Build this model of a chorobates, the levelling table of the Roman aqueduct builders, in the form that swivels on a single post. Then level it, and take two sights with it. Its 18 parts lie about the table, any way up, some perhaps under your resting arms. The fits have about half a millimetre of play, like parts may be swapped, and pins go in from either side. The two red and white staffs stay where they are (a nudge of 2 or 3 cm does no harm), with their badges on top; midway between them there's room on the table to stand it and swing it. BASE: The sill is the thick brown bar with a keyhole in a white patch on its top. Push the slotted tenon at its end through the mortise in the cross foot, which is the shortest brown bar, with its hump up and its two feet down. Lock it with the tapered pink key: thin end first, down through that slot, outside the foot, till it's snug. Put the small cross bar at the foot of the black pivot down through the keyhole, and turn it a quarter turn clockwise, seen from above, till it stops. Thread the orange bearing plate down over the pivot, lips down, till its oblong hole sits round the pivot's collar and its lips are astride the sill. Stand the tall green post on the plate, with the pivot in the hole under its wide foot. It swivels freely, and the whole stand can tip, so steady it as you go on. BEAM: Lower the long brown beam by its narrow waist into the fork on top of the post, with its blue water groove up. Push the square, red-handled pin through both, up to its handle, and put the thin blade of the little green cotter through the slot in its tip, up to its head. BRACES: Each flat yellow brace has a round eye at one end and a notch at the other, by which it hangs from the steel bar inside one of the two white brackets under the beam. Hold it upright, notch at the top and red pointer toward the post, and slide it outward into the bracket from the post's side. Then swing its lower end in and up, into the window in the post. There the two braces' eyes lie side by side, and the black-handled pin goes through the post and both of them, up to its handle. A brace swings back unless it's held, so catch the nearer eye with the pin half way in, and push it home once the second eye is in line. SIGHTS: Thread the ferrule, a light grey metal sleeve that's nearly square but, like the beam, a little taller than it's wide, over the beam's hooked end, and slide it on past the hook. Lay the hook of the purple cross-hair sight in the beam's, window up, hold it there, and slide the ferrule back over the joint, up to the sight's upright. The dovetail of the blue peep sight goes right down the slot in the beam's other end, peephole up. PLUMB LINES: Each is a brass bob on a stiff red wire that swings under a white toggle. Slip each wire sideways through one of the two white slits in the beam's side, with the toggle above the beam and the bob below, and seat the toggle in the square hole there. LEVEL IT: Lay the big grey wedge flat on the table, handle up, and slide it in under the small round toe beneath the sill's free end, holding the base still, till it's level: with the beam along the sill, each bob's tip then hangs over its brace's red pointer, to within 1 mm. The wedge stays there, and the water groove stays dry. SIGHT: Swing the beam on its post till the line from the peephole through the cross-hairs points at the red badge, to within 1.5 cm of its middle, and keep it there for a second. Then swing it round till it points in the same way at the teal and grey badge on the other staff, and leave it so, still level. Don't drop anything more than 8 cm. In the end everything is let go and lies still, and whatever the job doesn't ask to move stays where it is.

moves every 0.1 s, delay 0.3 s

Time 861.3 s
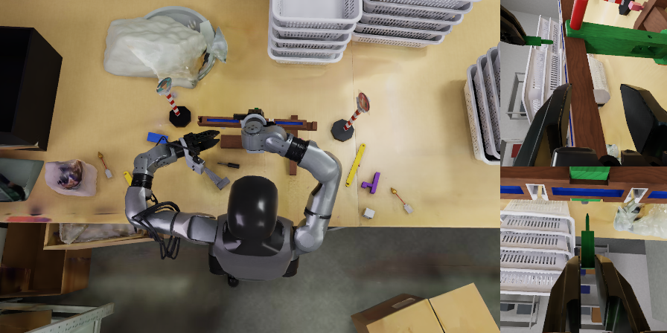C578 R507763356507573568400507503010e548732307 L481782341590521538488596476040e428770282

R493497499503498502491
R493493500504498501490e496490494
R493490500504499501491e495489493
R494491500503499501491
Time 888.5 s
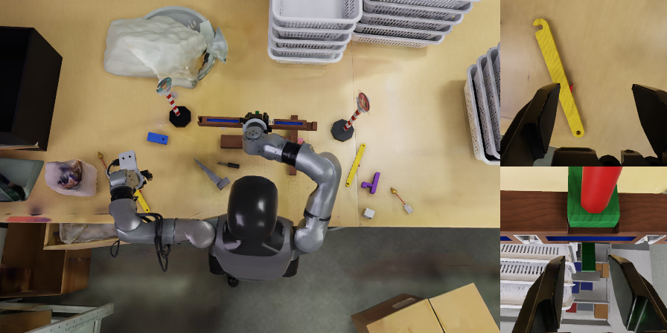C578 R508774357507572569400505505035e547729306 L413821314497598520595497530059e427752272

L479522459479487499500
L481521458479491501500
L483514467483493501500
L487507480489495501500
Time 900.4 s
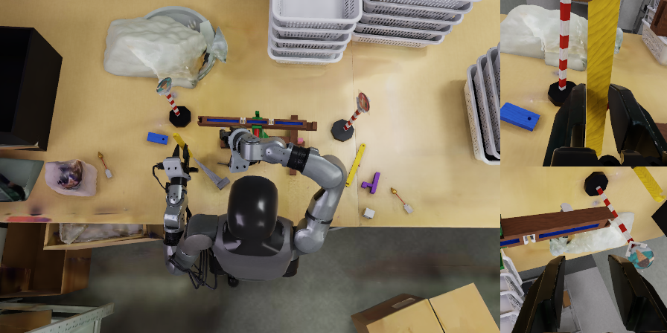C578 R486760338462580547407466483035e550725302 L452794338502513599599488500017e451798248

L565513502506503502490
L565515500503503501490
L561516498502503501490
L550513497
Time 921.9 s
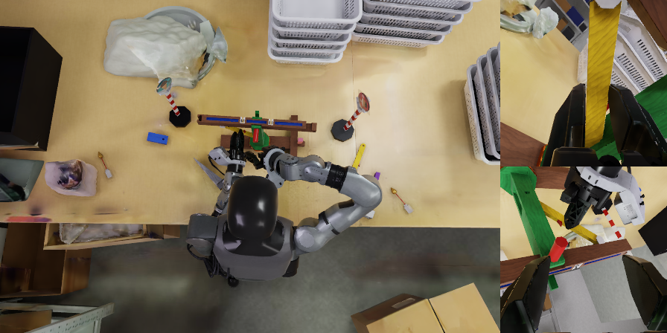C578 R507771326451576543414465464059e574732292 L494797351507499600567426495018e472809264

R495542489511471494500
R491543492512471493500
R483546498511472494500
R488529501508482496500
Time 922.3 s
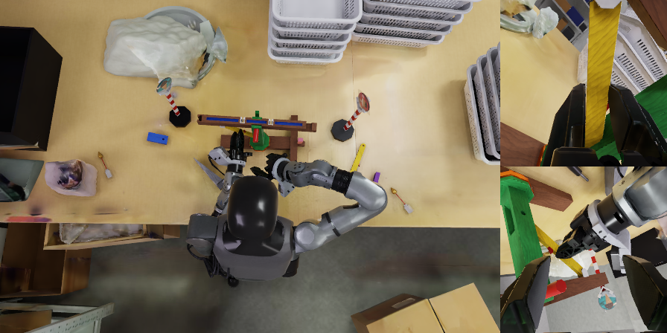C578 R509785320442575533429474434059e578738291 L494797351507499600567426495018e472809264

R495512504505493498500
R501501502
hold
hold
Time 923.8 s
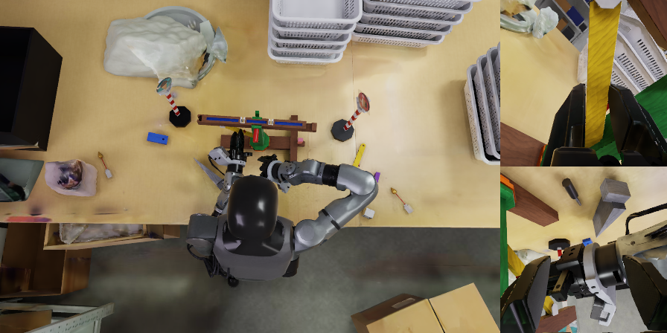C578 R505798319439575524450486415059e575745299 L494797351507499600567426495018e472809264

R544542494496504482500e507503493
R572563485493506471500e511505489
R571558480492504472500e510504490
R542534484494502482500e505503495
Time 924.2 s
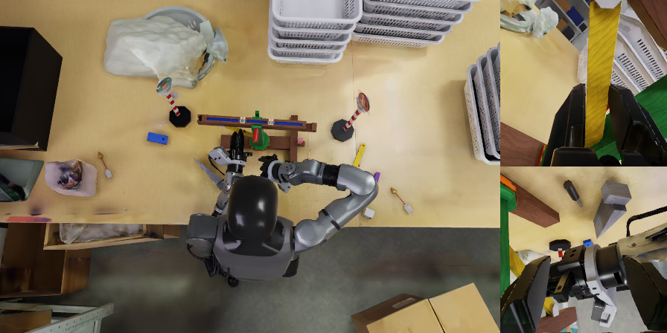C578 R508800320442578524448487415059e575745298 L494797351507499600567426495018e472809264

R517514492497500493500
R505505495
R502502497
R501502497
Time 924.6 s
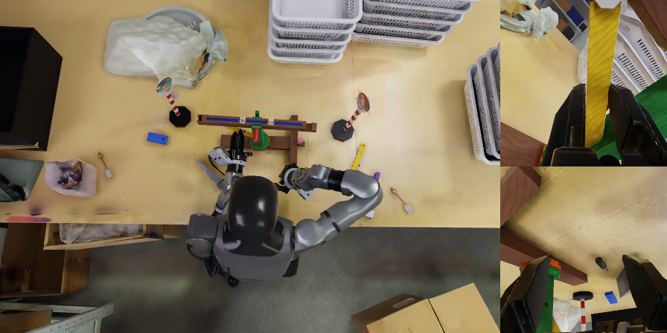C578 R527816316466591521442497419059e578746295 L494797351507499600567426495018e472809264

R501502498
R500502498
R500501498
R501502497
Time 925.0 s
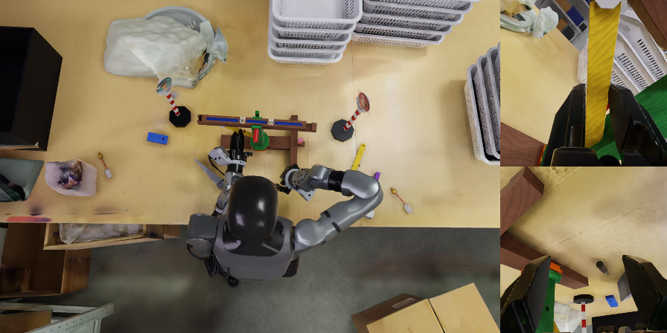C578 R528816316466592521442498419059e578746295 L494797351507499600567426495018e472809264

R500502497
R500501498
R500501498
R500501498
R500501498
R495503498499497498500
R490505498498494496500
R480509499497489493500
R474511500497487490500
R465513503497486489500
R460513507497486489500
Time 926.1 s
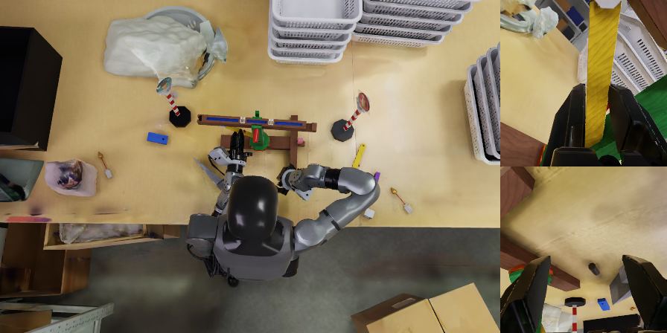C578 R525817315467593518448498415059e574747299 L494797351507499600567426495018e472809264

R459511515497488490500
R476506513498494494500
R493502510499500497500
R502500504
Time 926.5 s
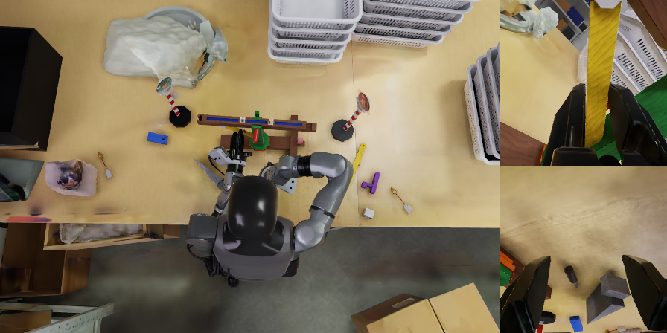C578 R511822315477597509467501406059e558748310 L494797351507499600567426495018e472809264

hold
hold
hold
Re500500500
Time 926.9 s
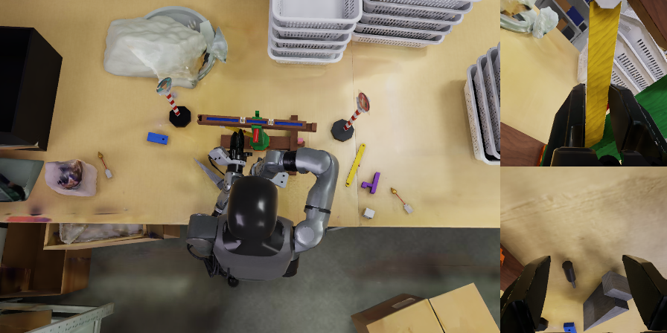C578 R507823318480598507470500405059e550749313 L494797351507499600567426495018e472809264

Re500500500
Re500500500
Re500500500
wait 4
R493501504500499500500
R493501504
R496501503
R500499502
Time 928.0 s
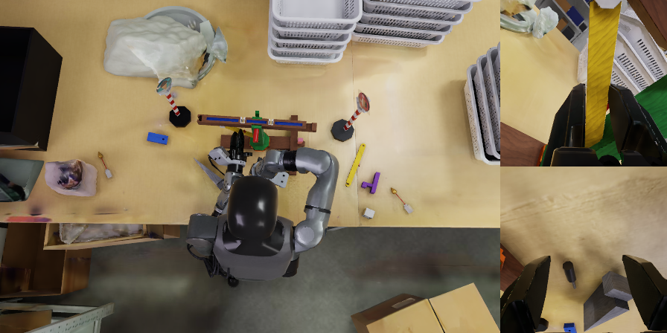C578 R507823318480598506470500405059e550749313 L494797351507499600567426495018e472809264

hold
hold
Re499499500
R500500500e500500500
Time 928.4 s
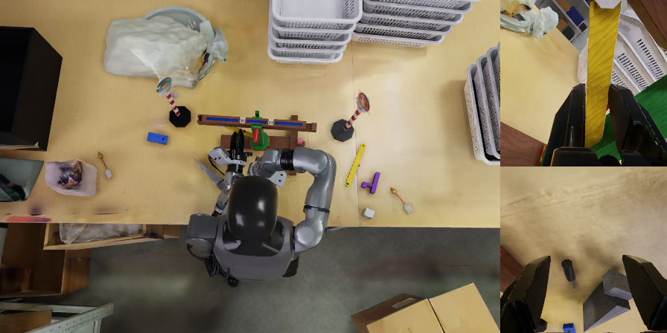C578 R505823318480598506470499405059e548749313 L494797351507499600567426495018e472809264

Re500500500
Re500501500
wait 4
R501500507
R501500515499499499500
R501500514
R501500508
R501500502
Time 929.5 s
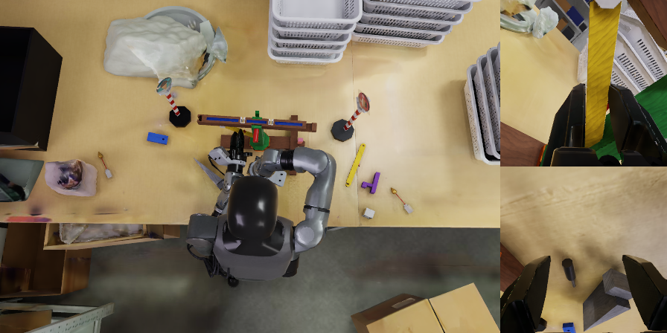C578 R505823319480598505470499405059e548749313 L494797351507499600567426495018e472809264

hold
hold
Re500500500
Re500500500
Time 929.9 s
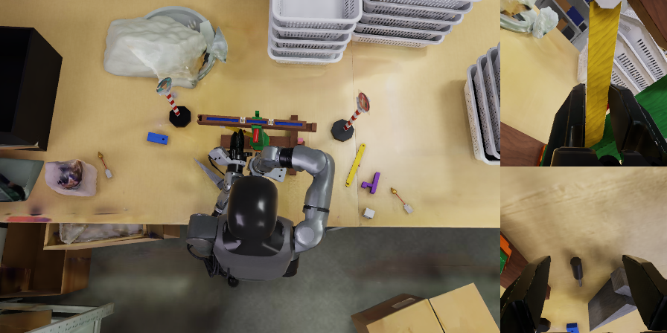C578 R505823322480598505471499404059e548749313 L494797351507499600567426495018e472809264

R500500500e500500500
Re500500500
hold
hold
hold
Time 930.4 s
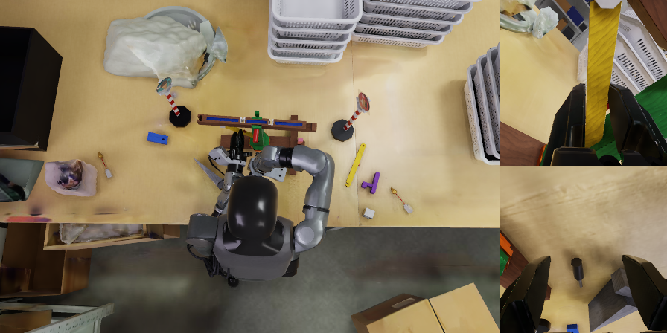C578 R506823322481598505471499404059e548749313 L494797351507499600567426495018e472809264

hold
R497502500500499504480
R496504502501499508480
R493508506504497514488
R491510508505496517500
R489512509507495519500
R489512509507494520500
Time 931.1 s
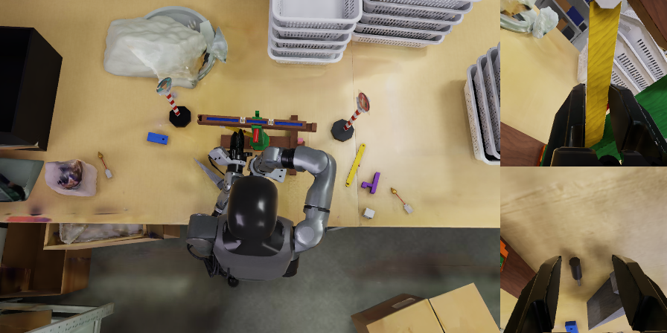C578 R505825322475597505471498404041e550751313 L494797351507499600567426495018e472809264

R487512510507494520500
R485511511507495518500
R482510512506496513500e493514501
R480509509505497509500e484509504
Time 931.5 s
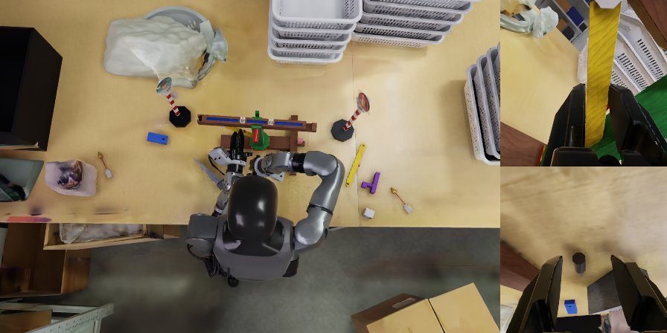C578 R501830324454588508476496403039e556759312 L494797351507499600567426495018e472809264

R484509507503498504500
R488507506
R491505506
R492505503
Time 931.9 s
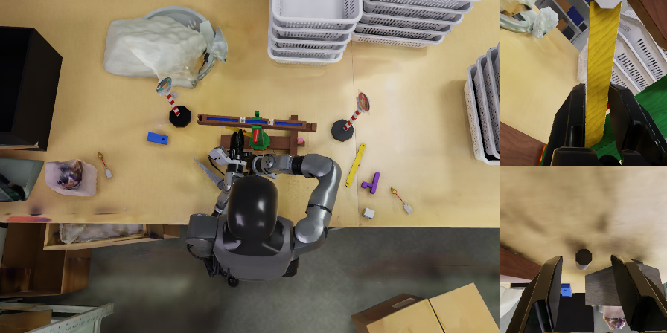C578 R494834327440579511482500402039e555765312 L494797351507499600567426495018e472809264

R496503502e490497502
R499501501e493495502
hold
R502502501
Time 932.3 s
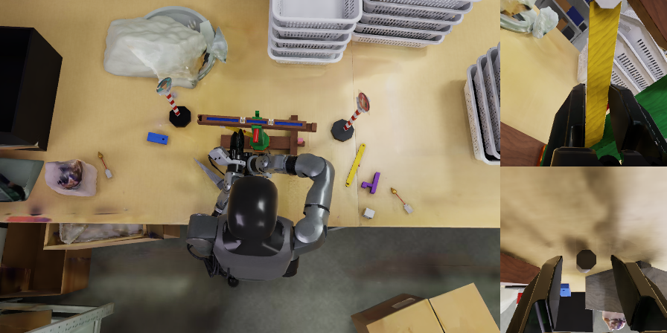C578 R490835328439579511482500402039e551766312 L494797351507499600567426495018e472809264

R500501501
hold
hold
hold
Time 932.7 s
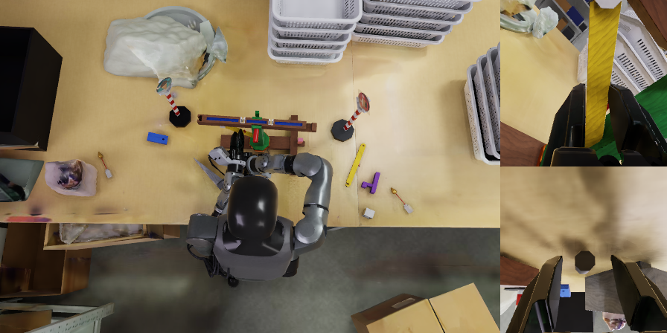C578 R490836328439579511482500402039e549765313 L494797351507499600567426495018e472809264

hold
R501500501500500500461
R500499500500500500461
R500499500500500500475
R500500500500500500486
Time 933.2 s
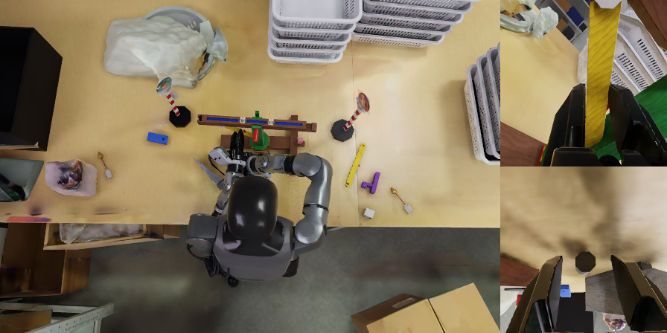C578 R490836328439579511482499402032e549765313 L494797351507499600567426495018e472809264

R501500501500500500486
R501500501500500500486
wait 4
R505494499
R511489498
R522486494
R530486490
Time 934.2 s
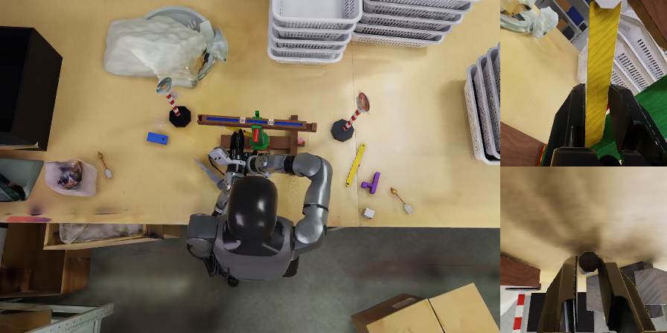C578 R490836329439579511481500402015e550765313 L494797351507499600567426495018e472809264

R522488491498501503490e519483496
R510490491496503506490e511489497
R503491492493508511490
R502489493490512514490
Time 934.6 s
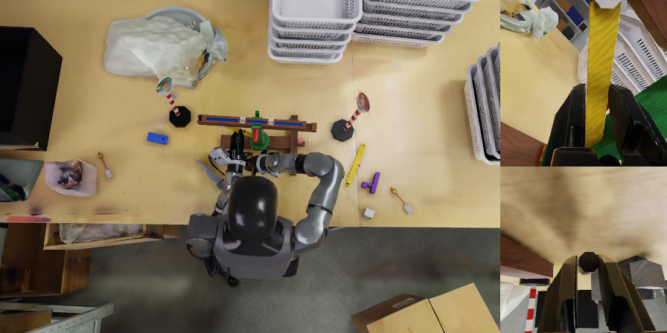C578 R499831329440579513479500402015e557760312 L494797351507499600567426495018e472809264

R501486493487516518490
R500483492486518522490
R500480493485520524490
R500480494486520524490
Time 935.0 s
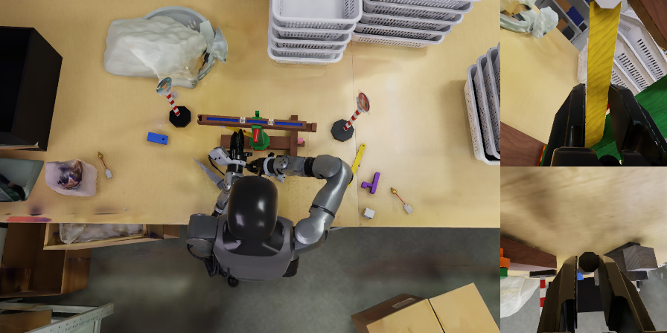C578 R502828326432572513469489406015e562759309 L494797351507499600567426495018e472809264

R502480496486520524490
R502481495486520525490
R503481496486520525490
R504482496486520525490
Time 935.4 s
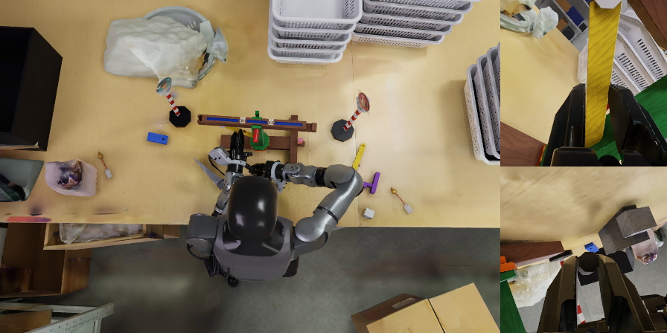C578 R503823324419556521453462420015e571764304 L494797351507499600567426495018e472809264

R505482498486520524490
R506484498486520524490
R506485498486520524490
R507487498486521524490
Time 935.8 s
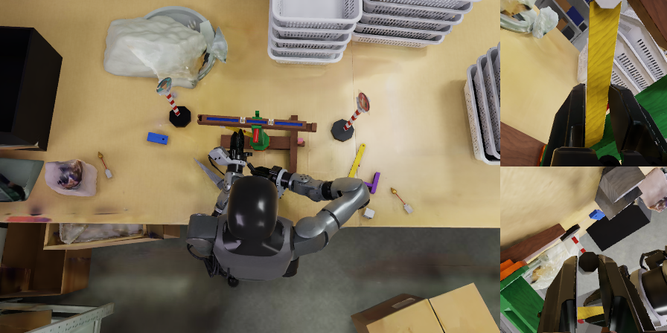C578 R505818322413537534450436442015e576769297 L494797351507499600567426495018e472809264

R507488499486521524490
R506489499486521524490
R504490499487519523490
R503492499487518522490
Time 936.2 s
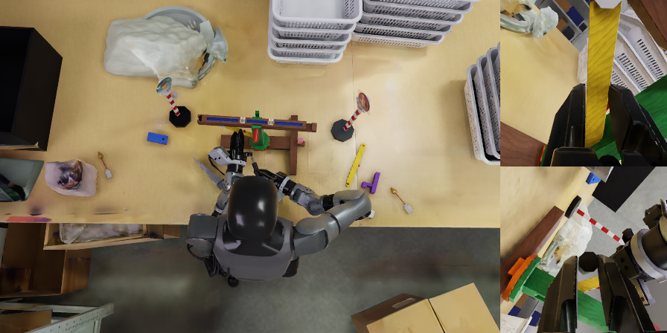C578 R508815322417521551459415468015e579776290 L494797351507499600567426495018e472809264

R500495500489515519490
R497498500491513516490
R495500502493509512490
R493502503495507509490
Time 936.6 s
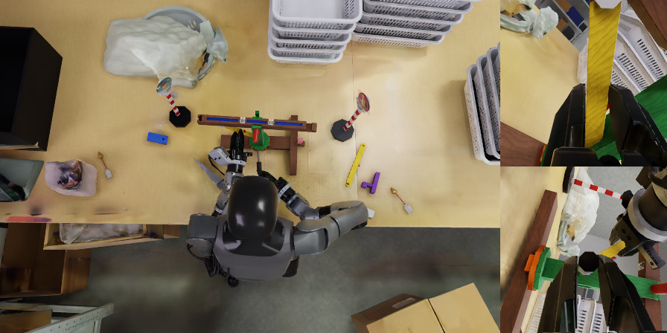C578 R509813322427511568477403491015e578783285 L494797351507499600567426495018e472809264

R496502507497504505490
R498501509498501503490
R500499508
R499499506
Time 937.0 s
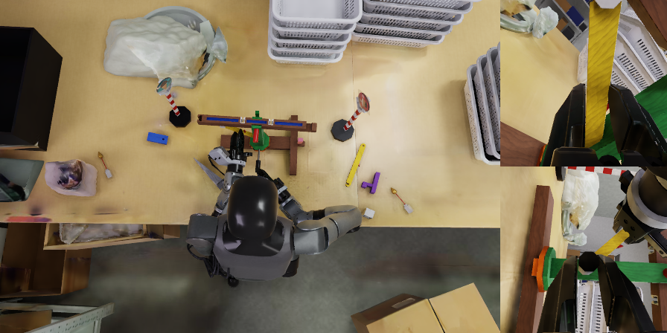C578 R508813324435507576489401500015e575788283 L494797351507499600567426495018e472809264

R498499502
R498499499
R498498497
R497498497
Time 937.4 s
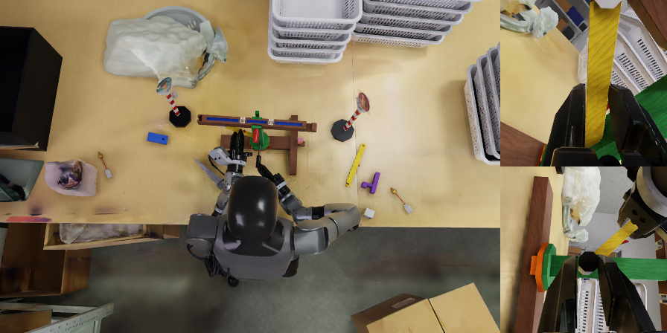C578 R509813328436507576490401501015e575788284 L494797351507499600567426495018e472809264

R497498497
R498498497
R497498496
R497497496
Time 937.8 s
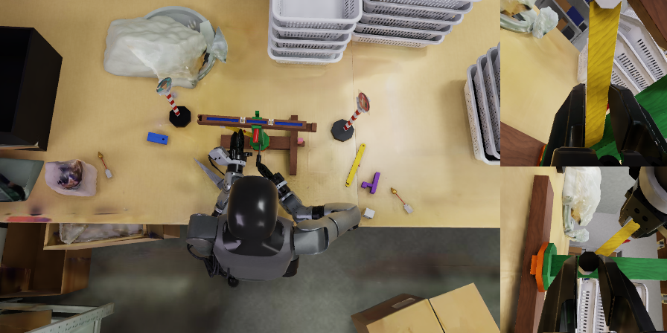C578 R509813328436507576490401501015e574788284 L494797351507499600567426495018e472809264

R497498496
R497498496
R497498496
R497498496
R497498496
R497498496
R498498497
R497498496
R497498496
R498498497
R497498496
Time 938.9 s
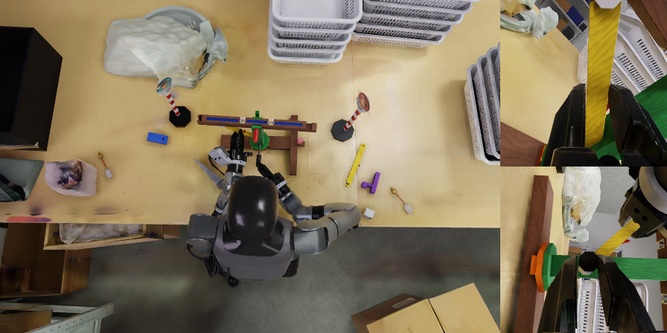C578 R509813328436507576490401501014e574788284 L494797351507499600567426495018e472809264

R497498496
R498498497
R497499497
R498499497
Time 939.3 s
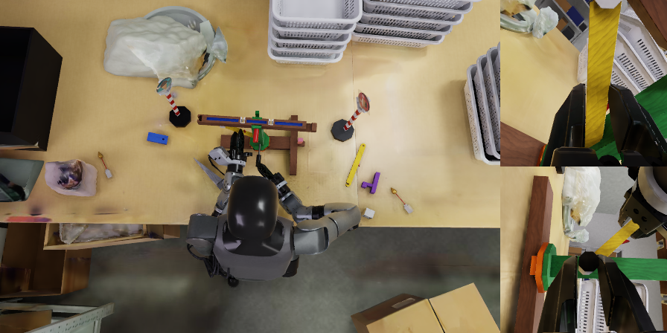C578 R509813328436507576490400501014e575788284 L494797351507499600567426495018e472809264

R498499497
R498499497
R498499497
R498499497
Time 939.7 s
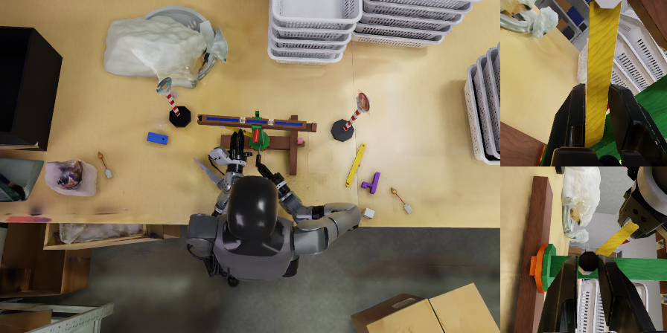C578 R509813328436507576490400501014e575788284 L494797351507499600567426495018e472809264

R498499497
R498499497
R498499497e500501499 Le497500502
R498499497 L501501499500499500490
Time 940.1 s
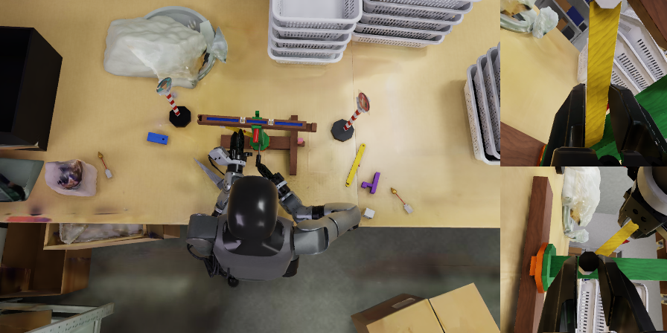C578 R508813328436507576490400501014e575788284 L494797351507499600567426495018e472809264

R498499497 L502501499
R498499497 L502501499
R498498497
R498498498
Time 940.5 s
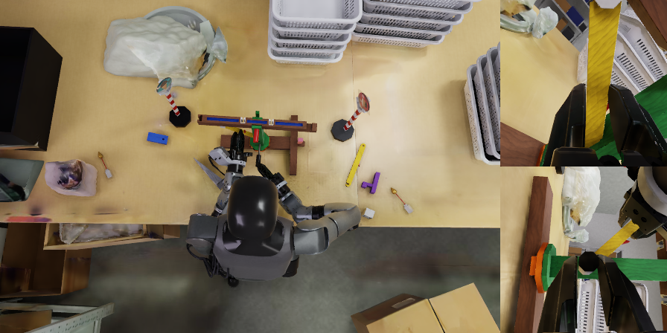C578 R509813328436507576490400501014e575788284 L494797350506499600567426495018e472809264

hold
hold
hold
R499499501
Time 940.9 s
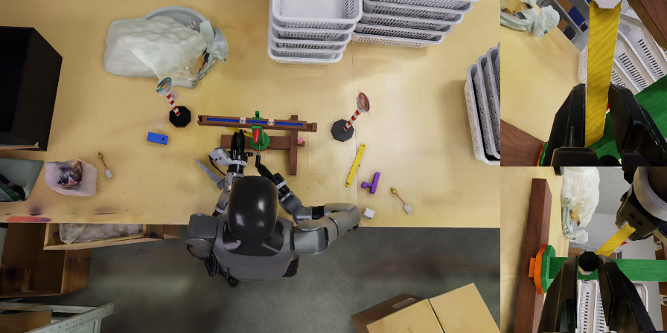C578 R508813328435507576491400501014e575788284 L495798350506499600567426496018e472809264

R499499502500499502490
R498499503
R499499505500499502490
R499499506500500502490
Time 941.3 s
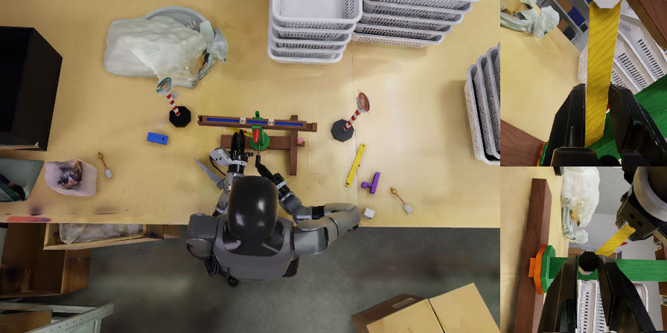C578 R508813328435506576491400501014e575788284 L495798350506499600567426496018e472809264

R499499505
R501500504
R500499502
hold
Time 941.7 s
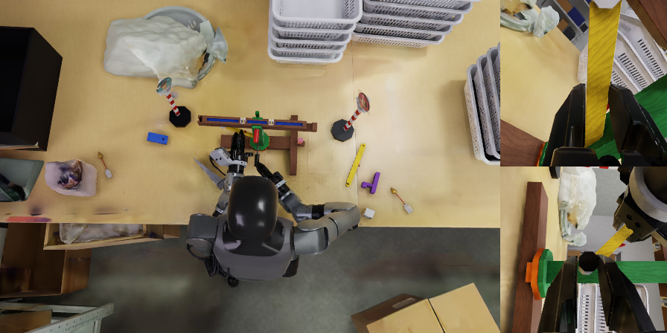C578 R507812329434505575494400501014e574788284 L495798350506499600567426496018e472809264

hold
R500500503
R500500504
R501500505
R501500504
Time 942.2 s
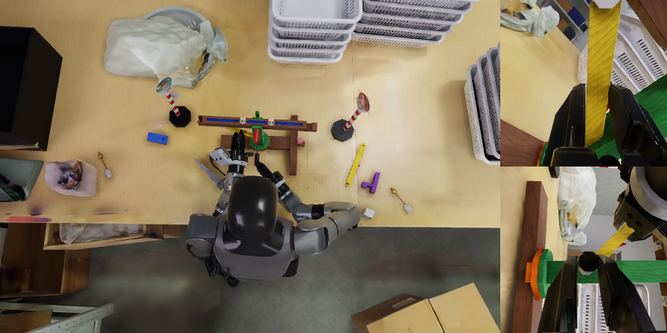C578 R507812329434504575494400501014e574788285 L495798350506499600567426496018e472809264

R500500504
R501500505
R501500507
R501500506
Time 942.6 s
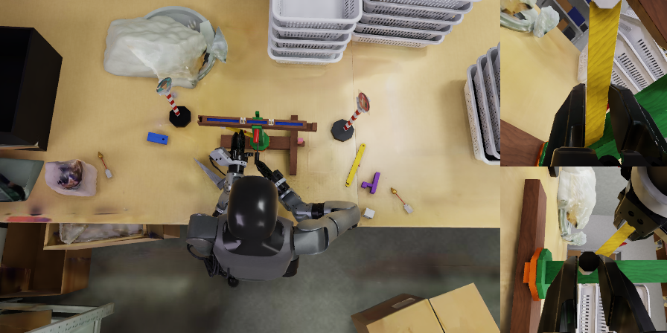C578 R507812330434504575495400501014e574787285 L495798350506499600567426496018e472809264

R501500506
R501500505
R501500505
R501500505
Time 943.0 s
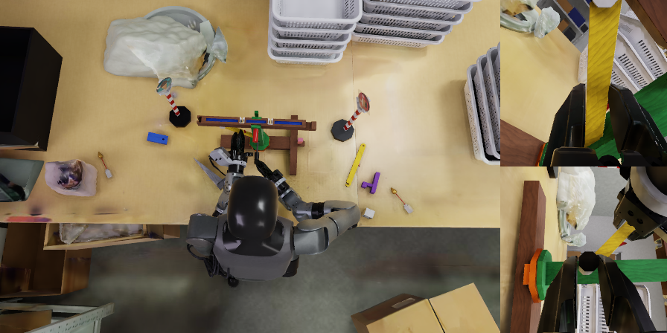C578 R507812330433504574495400501015e574787285 L495798350505499600567426496018e472809264

R501500505
R502500505
R502500505
R501500505
R502500505
R502500505
R501500505
R502500505
R502500505
R502500506
R502500508
R502500508
R502500507
R503499507
R503499507
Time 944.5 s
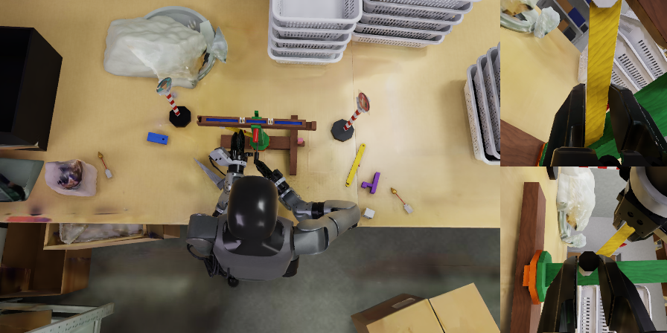C578 R507812330433504574496400501015e574787285 L495798350505499600567426496018e472809264

R503499507
R503499507
R503499507
R503499507
R503499507
R503499507
R503499507
R503499507
R503499507
R503499506
R503499504
R502499502
R503500502
R503500501
R500500497 L497501501
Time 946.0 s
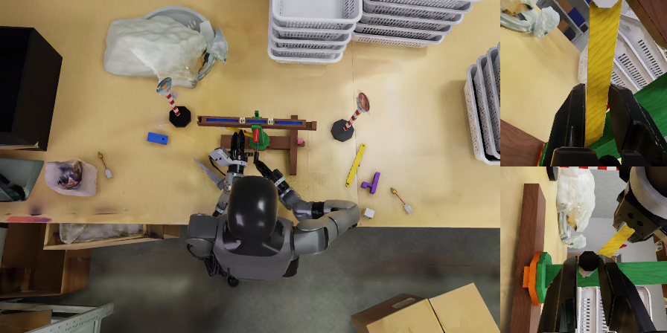C578 R507812330432504574496400502015e574787285 L495798350506499600567426496018e472809264

R500500496 L497501501
R500500496 L497501501
R500501497 L497501501
R500501498 L497500501
